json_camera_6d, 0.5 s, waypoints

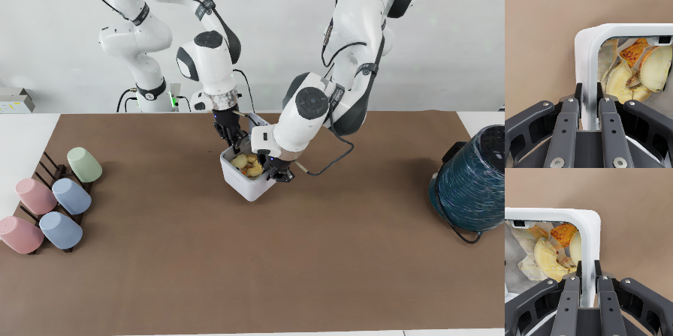R -55 -60 966, 14 72 68, -70 -41 58, 16. L 45 19 909, -21 44 88, -68 -71 19, 17. Camera 886, 2 -59 -81
{"right": {"position": [-0.055, -0.060, 0.966], "rotation": [-0.699, 0.561, -0.443, -0.701, -0.414, 0.581], "gripper": 0.016}, "left": {"position": [0.045, 0.019, 0.909], "rotation": [-0.702, 0.556, -0.445, -0.680, -0.708, 0.189], "gripper": 0.017}}

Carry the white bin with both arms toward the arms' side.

{"right": {"position": [-0.052, -0.073, 0.946], "rotation": [-0.702, 0.565, -0.435, -0.694, -0.404, 0.595], "gripper": 0.000}, "left": {"position": [0.048, 0.007, 0.891], "rotation": [-0.698, 0.571, -0.432, -0.686, -0.706, 0.175], "gripper": 0.000}}
